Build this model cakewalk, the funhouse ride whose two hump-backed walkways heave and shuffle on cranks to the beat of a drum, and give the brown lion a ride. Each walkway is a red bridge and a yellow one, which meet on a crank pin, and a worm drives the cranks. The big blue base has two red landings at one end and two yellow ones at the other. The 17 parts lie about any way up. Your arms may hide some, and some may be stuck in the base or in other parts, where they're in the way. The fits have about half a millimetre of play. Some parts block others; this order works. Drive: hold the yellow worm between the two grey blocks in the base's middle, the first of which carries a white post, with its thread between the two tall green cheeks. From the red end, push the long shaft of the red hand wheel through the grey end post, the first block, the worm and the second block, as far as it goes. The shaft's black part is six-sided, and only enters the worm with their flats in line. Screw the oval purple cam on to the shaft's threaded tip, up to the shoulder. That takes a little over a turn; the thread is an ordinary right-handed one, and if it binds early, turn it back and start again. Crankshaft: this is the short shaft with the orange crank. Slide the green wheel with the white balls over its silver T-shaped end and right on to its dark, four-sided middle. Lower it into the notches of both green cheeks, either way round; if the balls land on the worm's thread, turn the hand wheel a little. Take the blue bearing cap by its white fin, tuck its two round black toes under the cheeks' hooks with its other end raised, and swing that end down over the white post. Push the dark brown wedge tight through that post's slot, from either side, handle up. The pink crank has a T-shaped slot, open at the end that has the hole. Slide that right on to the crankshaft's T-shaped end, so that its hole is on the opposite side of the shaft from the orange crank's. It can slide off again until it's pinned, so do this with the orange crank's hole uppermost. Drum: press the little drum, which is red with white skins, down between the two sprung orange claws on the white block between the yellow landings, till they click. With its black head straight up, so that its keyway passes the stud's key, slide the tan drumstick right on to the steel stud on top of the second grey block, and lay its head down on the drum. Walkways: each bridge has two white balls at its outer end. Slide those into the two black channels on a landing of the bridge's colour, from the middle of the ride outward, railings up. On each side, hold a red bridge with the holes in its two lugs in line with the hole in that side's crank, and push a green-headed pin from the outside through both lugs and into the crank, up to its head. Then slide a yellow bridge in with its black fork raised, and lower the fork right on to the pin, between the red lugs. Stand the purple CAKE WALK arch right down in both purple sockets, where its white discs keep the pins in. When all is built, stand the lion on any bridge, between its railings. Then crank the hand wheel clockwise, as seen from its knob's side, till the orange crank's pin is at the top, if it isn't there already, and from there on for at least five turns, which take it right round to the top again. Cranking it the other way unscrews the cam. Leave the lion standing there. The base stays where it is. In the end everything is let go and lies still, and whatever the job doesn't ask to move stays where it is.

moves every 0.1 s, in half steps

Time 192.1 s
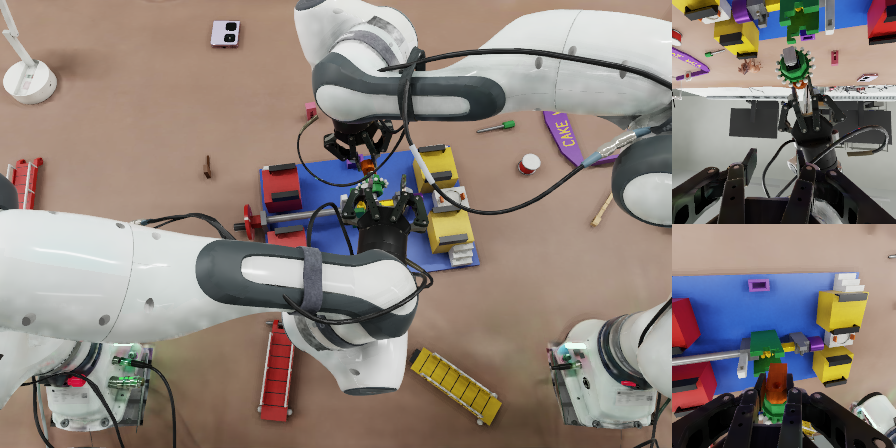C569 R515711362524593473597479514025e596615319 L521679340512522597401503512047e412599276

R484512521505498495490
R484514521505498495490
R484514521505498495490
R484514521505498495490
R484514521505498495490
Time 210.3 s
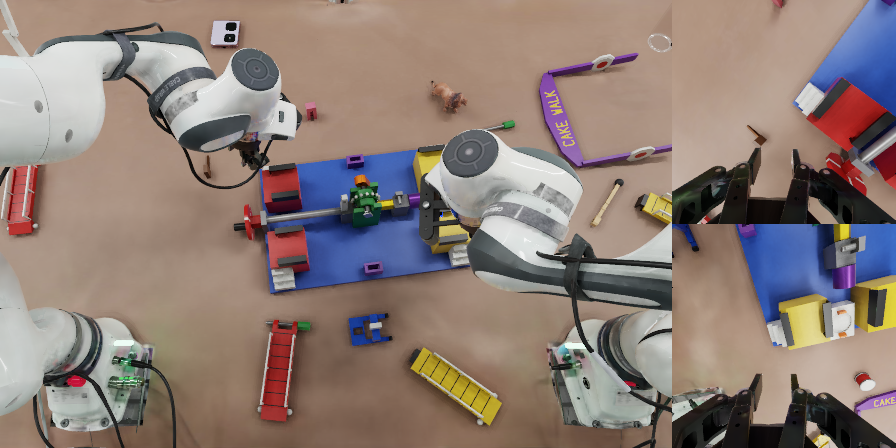C569 R569717326531595502506496600035e632590264 L447723374472595513567529432037e393594294

R441528458 L466510482498474488500
R435530457499498504500 L466510480498472488500
R430532454499498504500 L466510480498470488500
R421532448498496502500 L464512482497468486500
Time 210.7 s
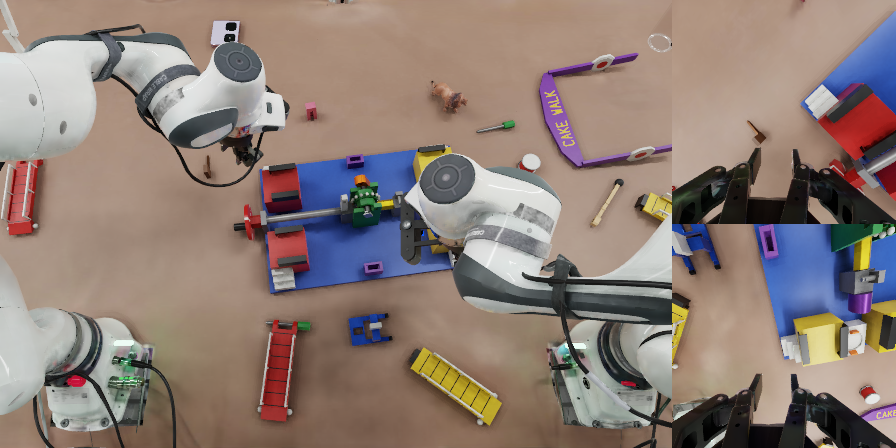C569 R560719319530595504502496600035e629590266 L443725376476596510577526441037e392594295

R435530455 L468510480496474489500
R433530456498498502500 L466510482496472489500
R431530456498498502500 L466512480498470488500
R424532453498496502500 L466512482497468486500
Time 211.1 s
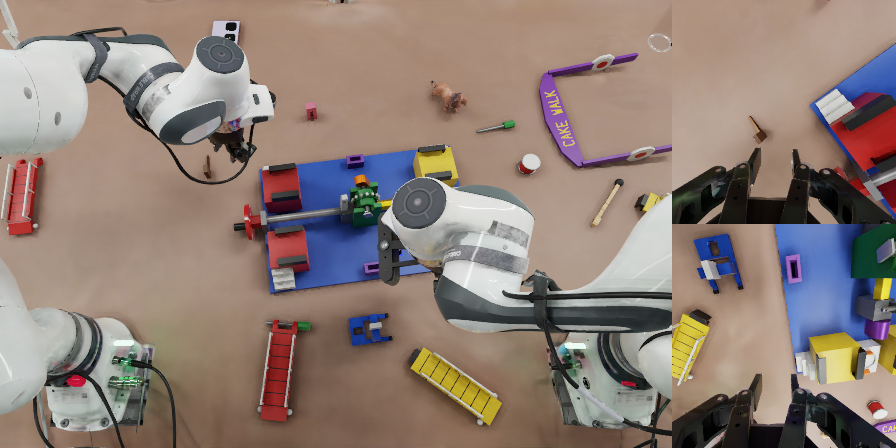C569 R550721311529596503499498600035e624590271 L438727377479598507585522452037e391594296

R436528463 L472510479498474488500
R434530464500496502500 L470510479498472488500
R430532464502494502500 L470510479498470488500
R423532458502492502500 L468512482498466488500
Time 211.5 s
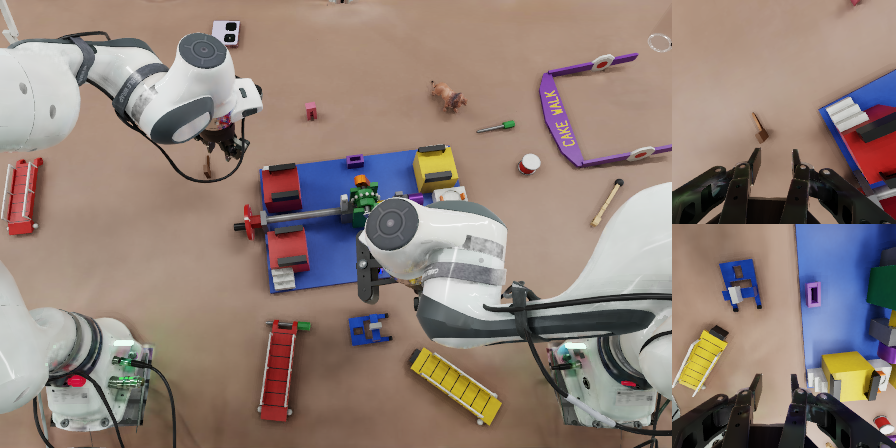C569 R541723304528596502495499600035e619591276 L435729379483598505592518464037e390594297

R434530466502494502500 L472510479498474490500
R432530462500494502500 L472510481498472488500
R430532462500494502500 L472512481498470488500
R422532456502494502500 L468514482498466488500
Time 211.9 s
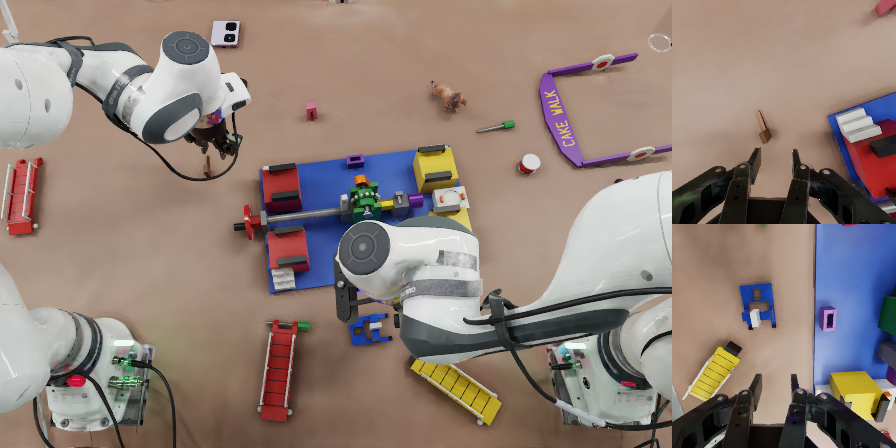C569 R532725297527596503491500600035e613593282 L431731380487599504596514477037e389594297

R434530464 L472510481496472491500
R436530461502496502500 L474510480496474491500
R441528466500494500500 L478510482498474490500
R443524468 L480512481498474490500
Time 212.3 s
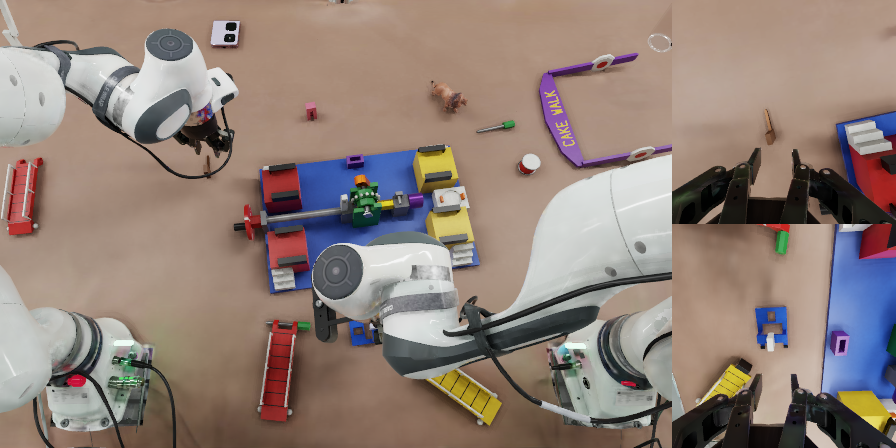C569 R523728290526597502488501599035e606596288 L427733382490599503599510490037e388594298

R450522471502496500500 L480512479499478492500
R457520476 L482510479497480493500
R466518482504498499500 L488508478497484493500
R478514490 L486508480497482493500
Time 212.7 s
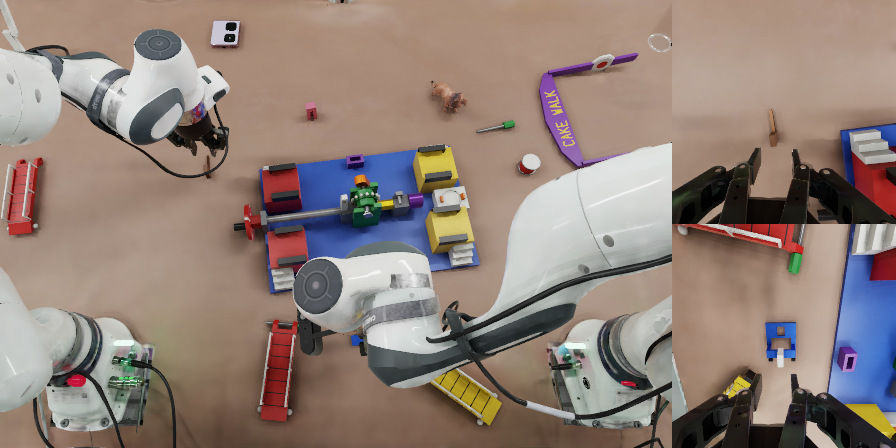C569 R517730286526597502486502599035e601599291 L425734382493600502600507498037e387594298

R487512498 L484510481497480493500
R494510503 L482512481497480493500
R497510505 L481514483497478493500
R498508502 L483514483499478494500
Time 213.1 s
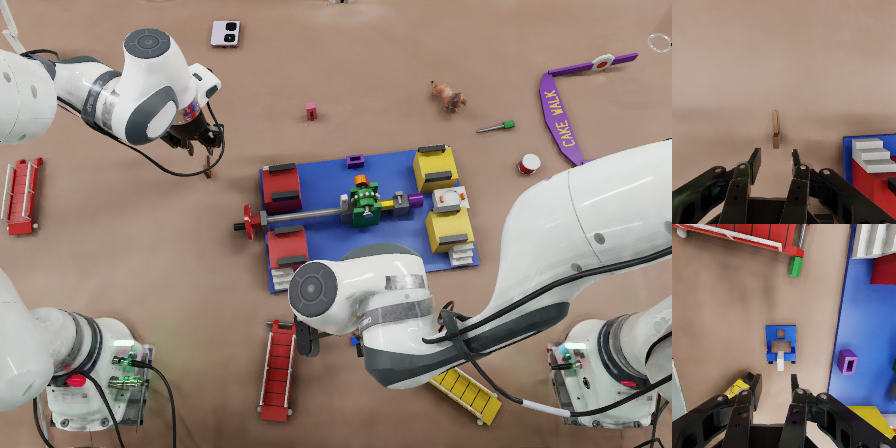C569 R516730286526597503485501599035e600600292 L422735383495600502600504507037e387594299

R498506500 L483514483499480494500
R498506500 L488512480497486496500
R498506500 L494510479497490496500
R498506500 L498508478495494497500
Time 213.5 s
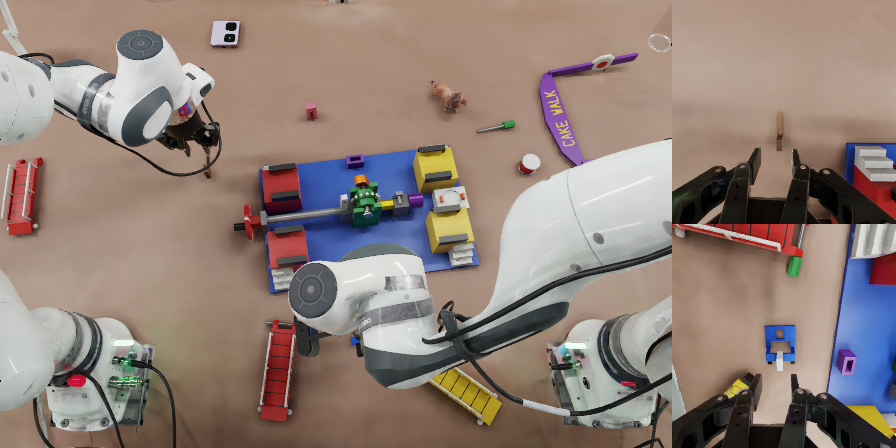C569 R516730286526597503485500599035e600600292 L421736384497600502599503512037e386594299

R498504498 L500508478495494497500
R498504498 L500508478496496499500
L498508478
L498508478
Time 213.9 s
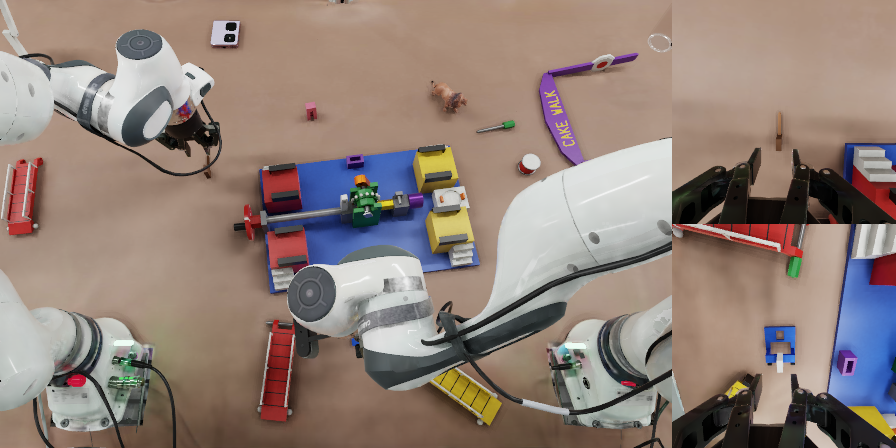C569 R515731286526596504486500599035e599600292 L421736384497600502599503513037e386594299

L498508478
L498508478
L498506480
L501502486
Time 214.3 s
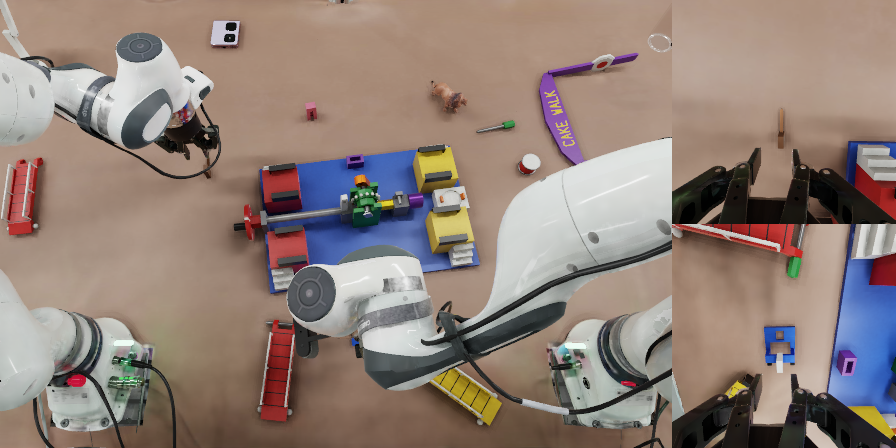C569 R515731286526596504486500599035e599600292 L420737382497600501599503514037e386594299

L504500491
L505496495
L506496497
L506496497
L506496497
L506496497
L506496497
L506496497
L506496497
L504496497
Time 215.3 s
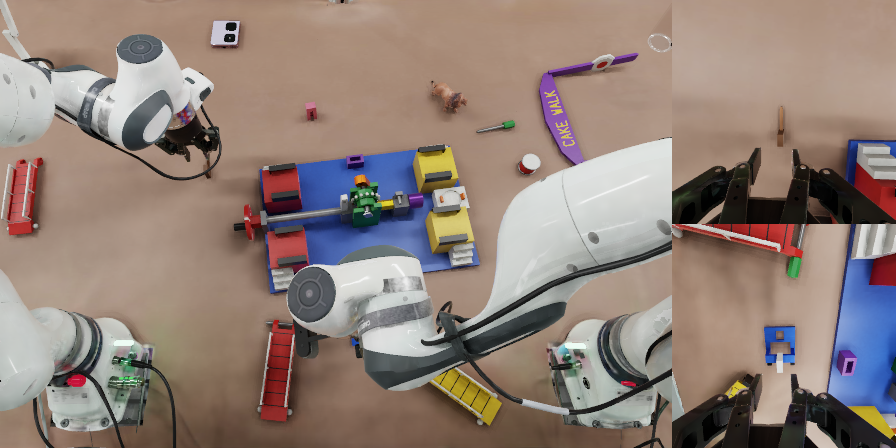C569 R515731286526596504486500599035e599600292 L420737381497600500599503514037e386594299

L502496498
L500496498
L500496498
L500496498
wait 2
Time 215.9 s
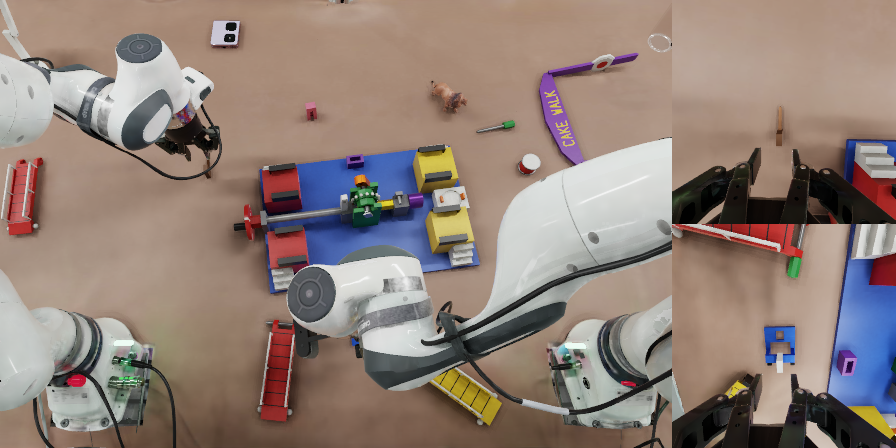C569 R515731286526596504486500599035e599600292 L421736381497600501599502514037e386594298

hold
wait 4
R506522501 L498522502500500498500
R513544502 L496546503499500496500
R516560501 L497562505
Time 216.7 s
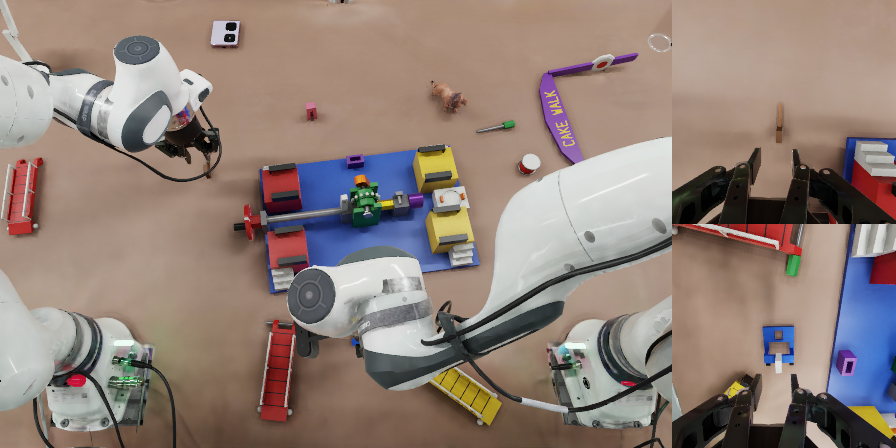C569 R516733287527596505485499599035e598601293 L421738380499600499599501516037e386594299

R518570499 L494572511
R514558499 L493562516
R512548500 L495556517502504502500
R511540502 L495550519
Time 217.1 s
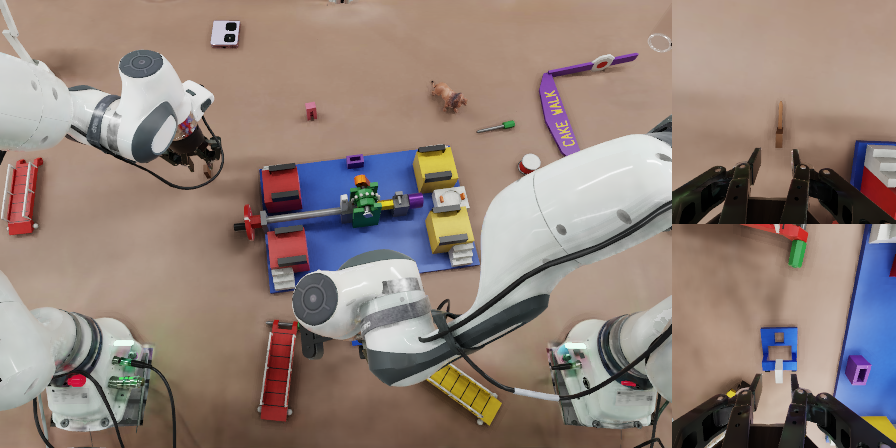C569 R518741286528596504486500599035e595604296 L421745379500600499599500517037e390596302

R509530502 L498538521
R508528500 L496538521
R508528500 L496536521
R508528500 L498536521502506500500
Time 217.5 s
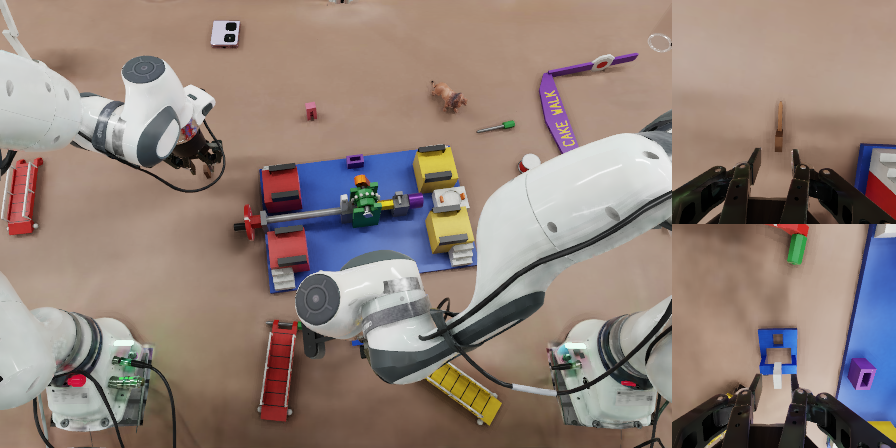C569 R518743287528596504486500599035e594605297 L421748378500600499599500517037e392597304

R510530500 L498538521502506502500
R510530498 L498538523504506501500
R510530498 L498538523504504501500
R508526499 L498534523
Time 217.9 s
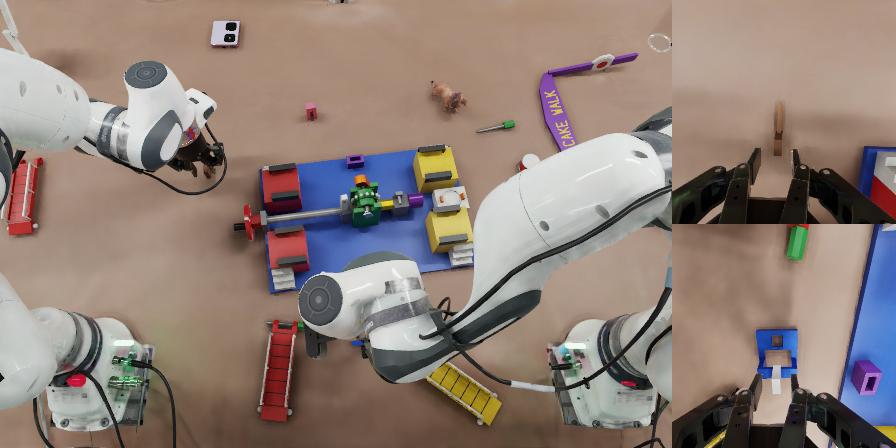C569 R519746287528596504486500599035e593606298 L421751378500600499599500517037e394598306

R508520499 L496528521
R506516499 L496522523502506502500
R506512499 L496520523502506502500
R504510499 L498518523502506500500
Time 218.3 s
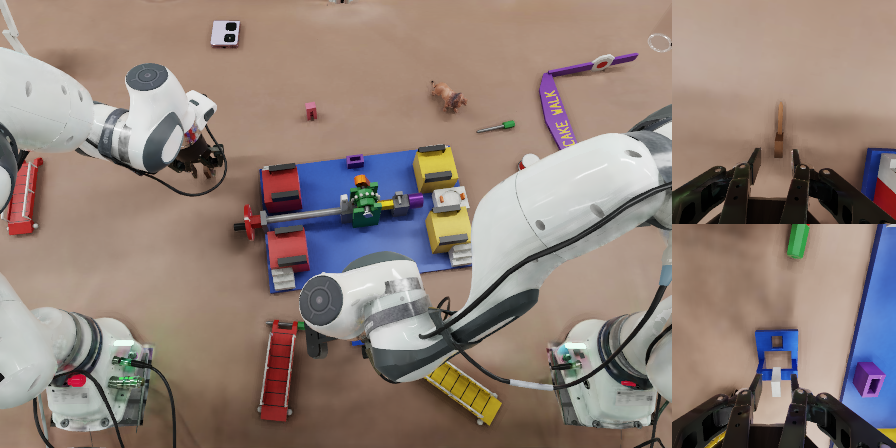C569 R519747287528596504486500599035e593606299 L420752378500600499598500517037e395599306

R506510497 L498518523502506500500
R506510497 L498518523502506502500
R506510499 L498518523502506502500
R506510499 L500518522502506502500
R504510499 L500518522502506502500
R504510499 L498518523502506502500
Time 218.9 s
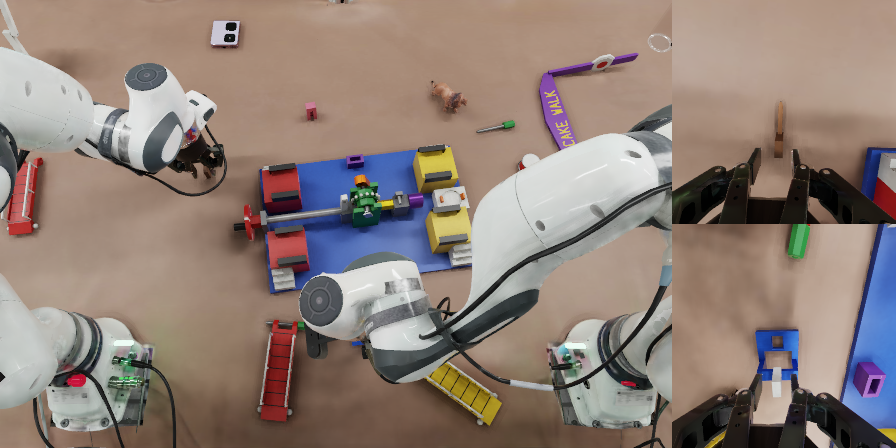C569 R519747287528596504486500599035e593606299 L420752378500600499599500517037e395599307

R504510499 L498518523
R504510499 L498516521
R504510499 L499514518
R506508499 L499512518
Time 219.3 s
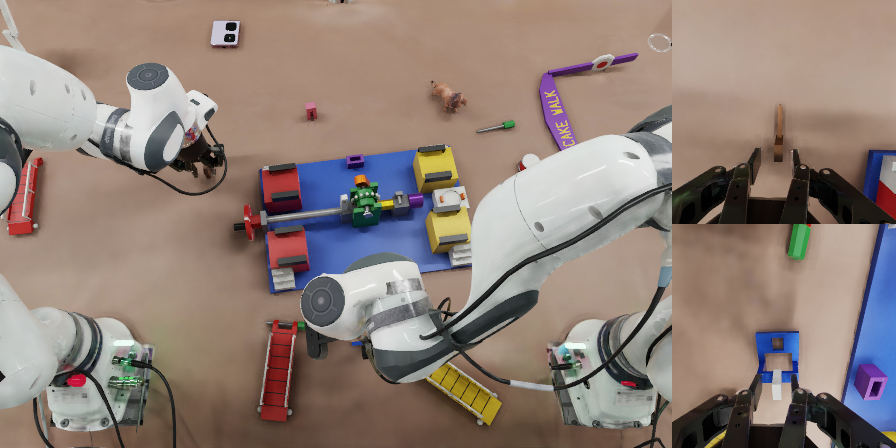C569 R519748287527596503486500599035e592606299 L420753379500600499599500516037e395599307

R506504501 L499512516
R504498501 L499512516
R503494504 L499512514
R503492504 L499512514
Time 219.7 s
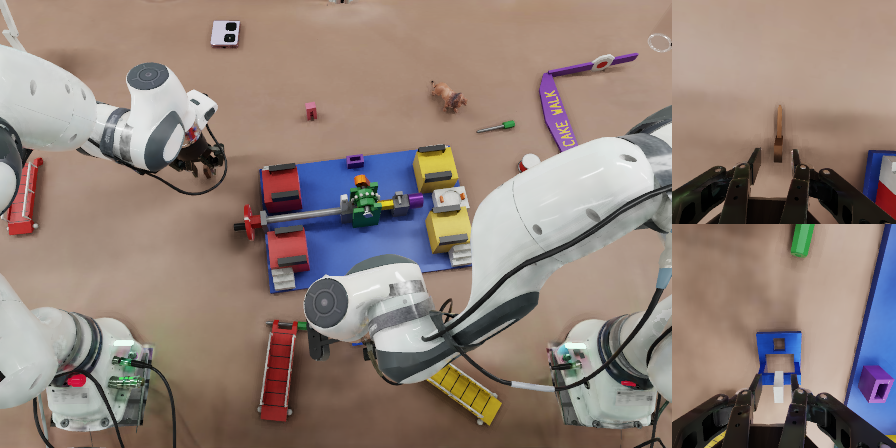C569 R520749286526596503486501599035e592606298 L420753379500600499599500516037e395599308

R503492504 L499512514
R503492504 L499512514
R503492504 L499512514
R503492504 L499512514
R503492504 L500508510
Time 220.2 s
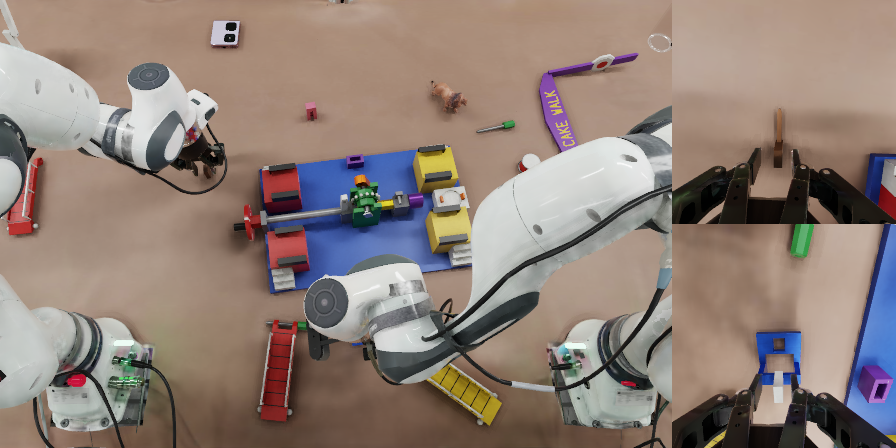C569 R520749286526596503486500599035e592606298 L420754381500600500599500515037e396600309

R503494504 L501504506
R503496504
R502498502
hold
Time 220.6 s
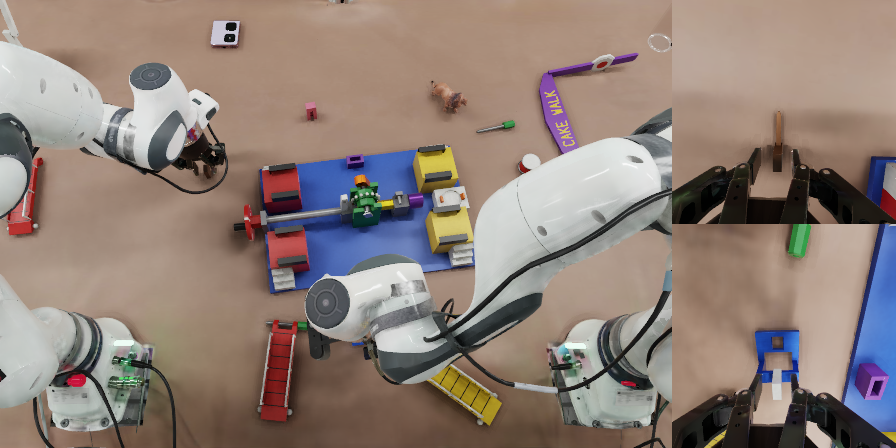C569 R520748287526596504486500599035e593606298 L420754381500600500599501515037e397600309

hold
hold
R500500500500500500465 L500498500500500500464
R500500500500500500465 L500498500500500500464
R500500500500500500465 L500500500500500500464
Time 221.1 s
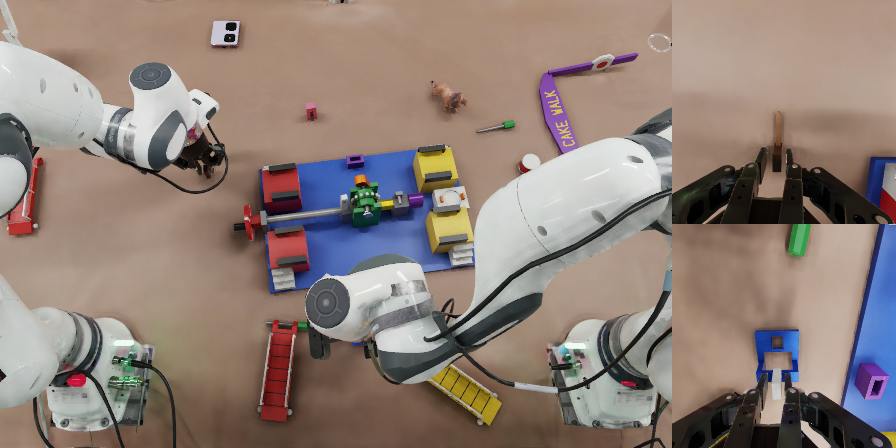C569 R520748287526596504486499599016e593605298 L420754381500600500599500515016e397600309

R500500500500500500479 L500500500500500500478
R500500500500500500490 L500500498500500500491
R500500500500500500490 L500500498500500500491
R500500500500500500490 L500500498500500500491
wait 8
R500470500 L500472498
R500440500 L500442498
R501396508499500504490 L502418500500512500491
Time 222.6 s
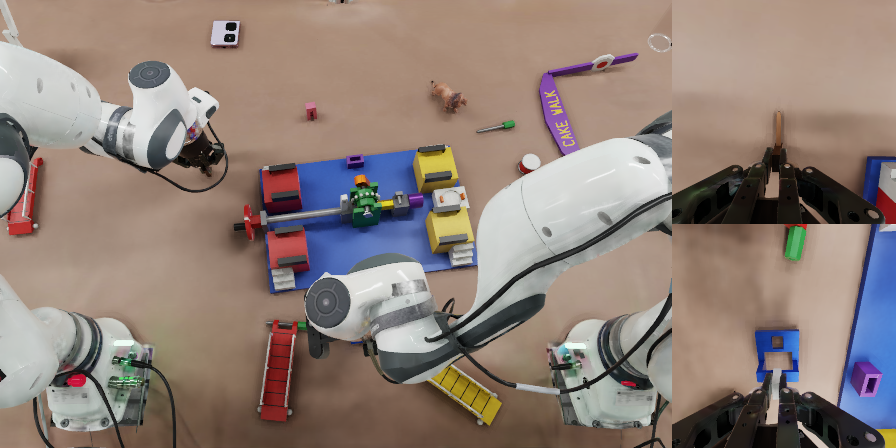C569 R519746287525597505486498599010e595604296 L421752382500600500599500514009e395600308

R505358513497500505490 L504398499500524500491
R508356529496498509490 L504412497498530500491
R512370543496498511490 L501434496498534502491
R515392548496498511490 L497458496499536504491
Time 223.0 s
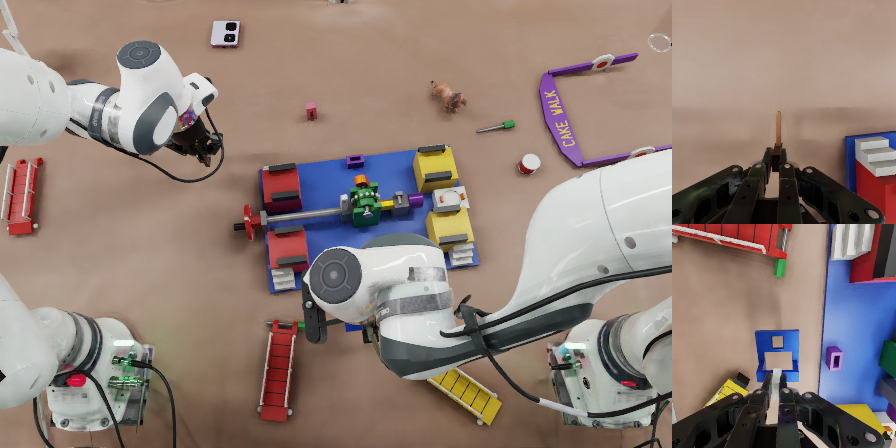C569 R517726292518598505487498599010e606596288 L423741383502600500600498500009e389596302

R516428534495498507490 L493478497499528506491
R511442539493496507490 L494484499499528506491
R506448544492496510490 L496482501499530506491
R501444557490496512490 L498480502499534506491
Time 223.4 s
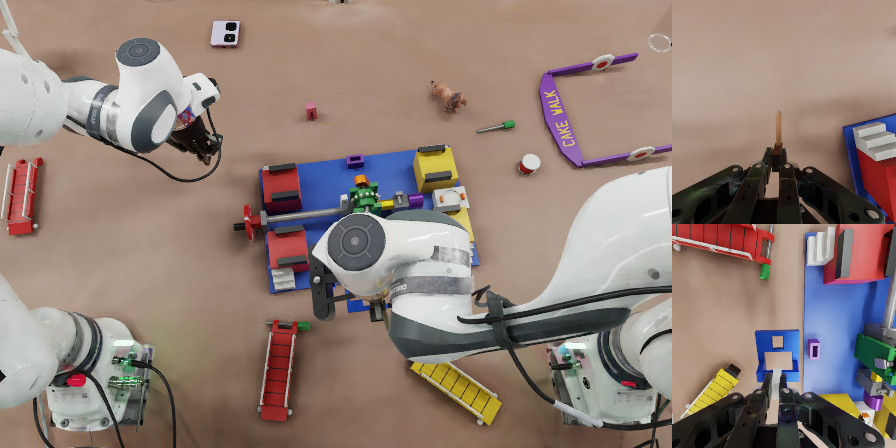C569 R518717300514599505486497599010e614592281 L423740383502600501599498486009e389595302

R497454547492498510490 L500480502499526504491
R494458556494498513490 L500478502499526504491
R491464561492498514490 L500476502499530504491
R489464571491496516490 L500474502499532504491
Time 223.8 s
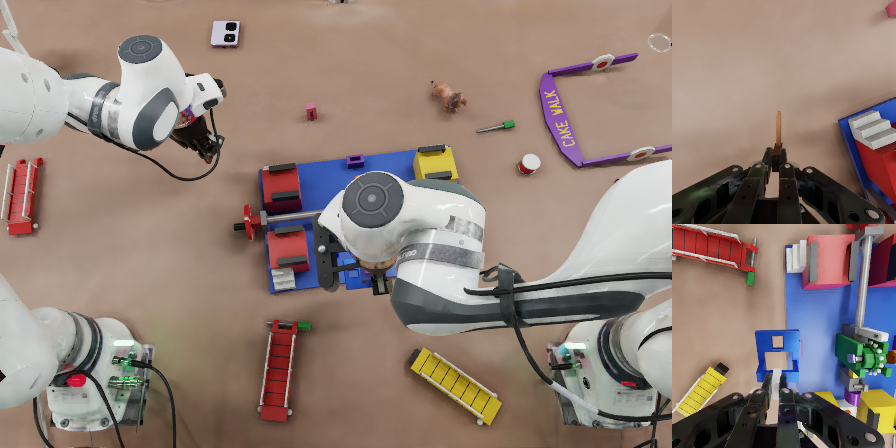C569 R518711310508600504487497599010e617591279 L425739383502600501596498472009e389595302

R491472559492496514490 L498476502499526504491
R489476563492498514490 L496474503499526504491
R488480565493498516490 L496474503499530504491
R486480576491496518490 L496474503499532506491
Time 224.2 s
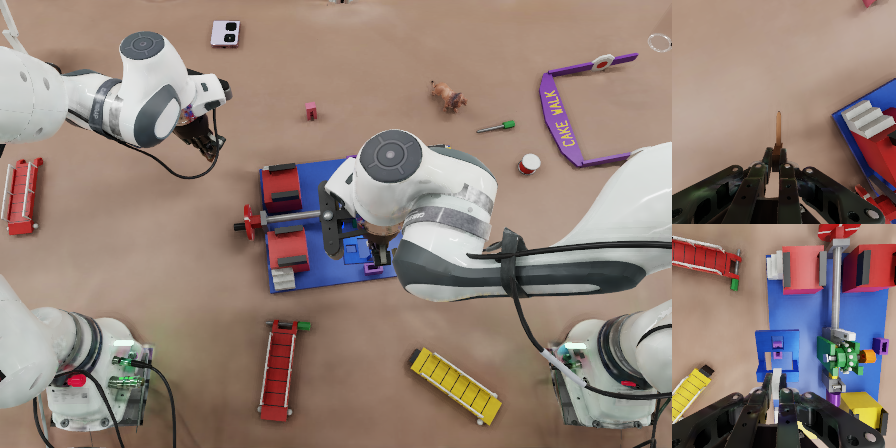C569 R517708322501600504487497599010e619591279 L426738384502600501591498459009e389595301

R487484561490496514490 L494476503499526506491
R488488565490496514490 L494474503499526506491
R482490568491496516490 L494474503499530504491
R476490580492496520490 L493472505499534504491
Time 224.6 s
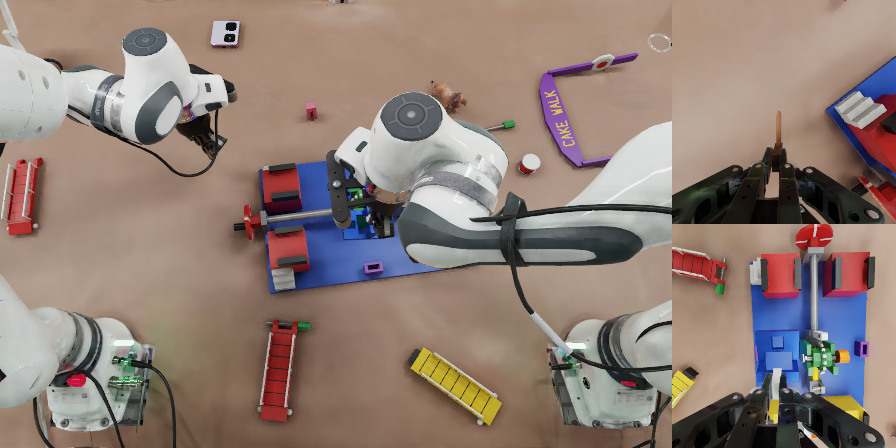C569 R517707333494600503487496599010e619591281 L427737384502600500585498447009e389595301

R477494563491498516490 L493474503499526504491
R476500568489498518490 L493474503499526504491
R471506571488496523490 L494474503499528506491
R465512584487496527490 L496474503499532506491
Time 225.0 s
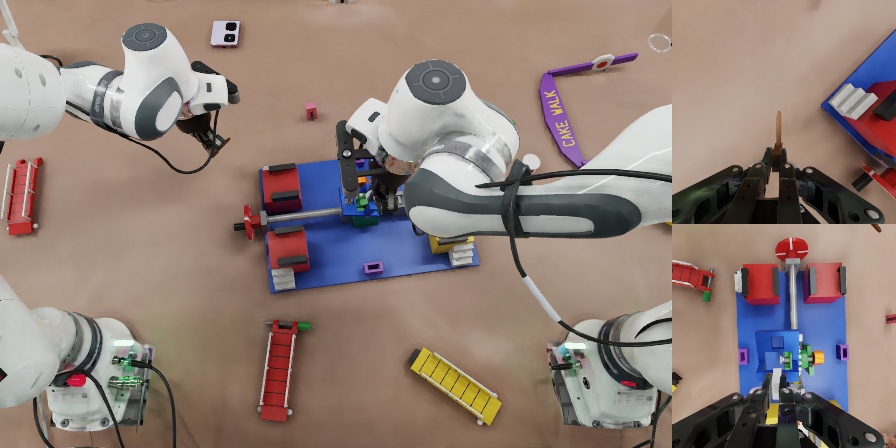C569 R517705344485599503487495599010e620591283 L428735385502600500577498436009e388595301

R468516567488496521490 L494476503499526506491
R470534548487496517490 L495474505499532506491
R469546530486496515490 L495470507499540506491
R466552516488496510490 L496468509501548506491
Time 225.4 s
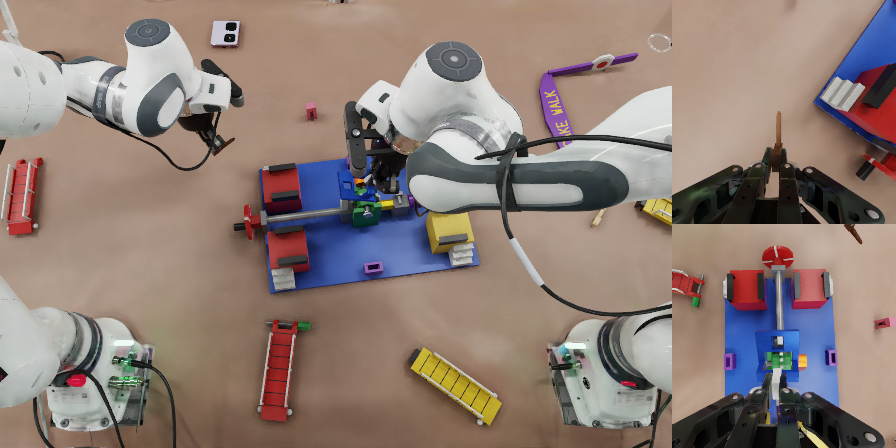C569 R517707352478598501487496599010e619592287 L430733386502600500565499424009e388595301

R473556509489496508490 L498464509501552506491
R476544504491496506490 L498464509501554506491
R480530502493496505490 L498464509499554506491
R480518504493496503490 L498464509499554506491
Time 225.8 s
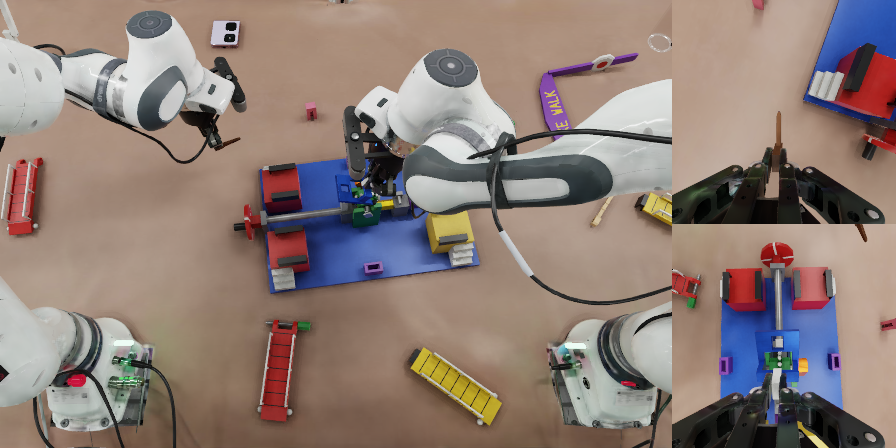C569 R516712353477597500487497599010e617593291 L432730387503600500542499409009e388595300

R482512503493496503490 L498466511499554506491
R482512503493496503490 L498466511501554506491
R482512503493496503490 L498468509501554506491
R482512503493496503490 L498468509501554508491
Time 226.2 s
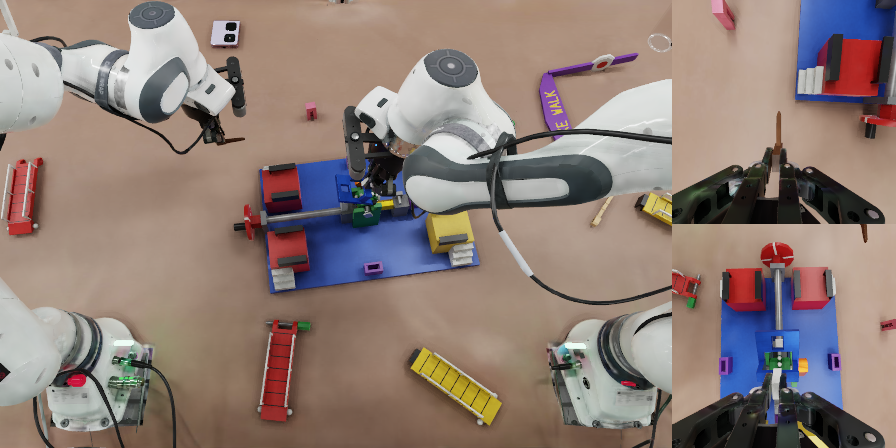C569 R516712353477597500487497599010e617593291 L434728388503600500515500401009e388595300

R482512503493496503490 L496466509501554508491
R482512503493496503490 L496466509501554508491
R482510503493498503490 L496466509501554508491
R480506504494498503490 L494466509501552508491
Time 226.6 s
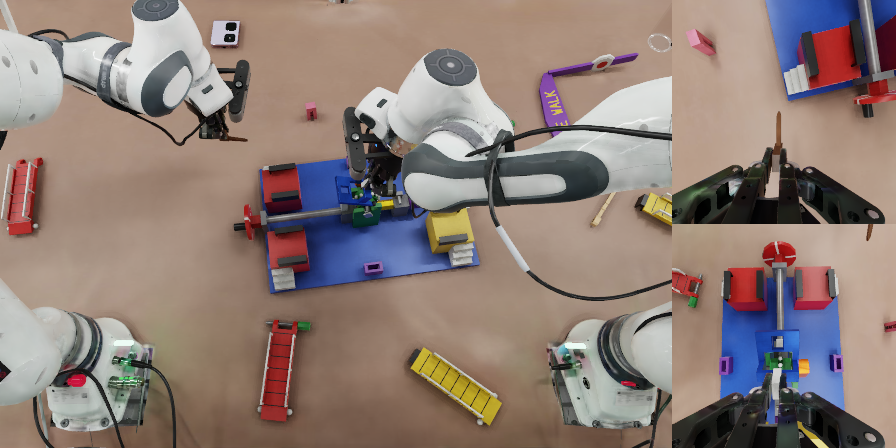C569 R516714353476597498486498599010e617593292 L436725389503600500487501401009e388594300

R482502503 L494466509501552508491
R484500501 L494466511501554508491
R488498500 L494466511500554508491
R488496500 L494466511500554508491
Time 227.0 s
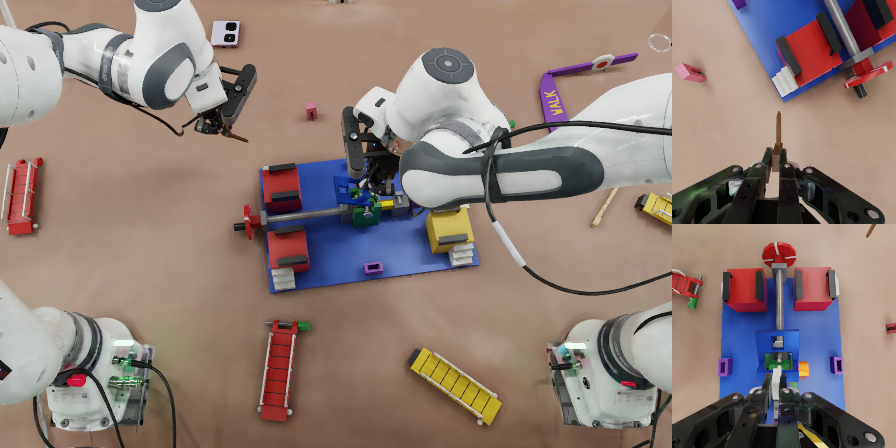C569 R515714353476597498486499599010e616594293 L438722390503600500461501408009e388594300

R488496500 L494466511501552508491
R490496500 L494468513501552508491
R490496500 L494468511502552510491
R490496500 L494468511502554510491
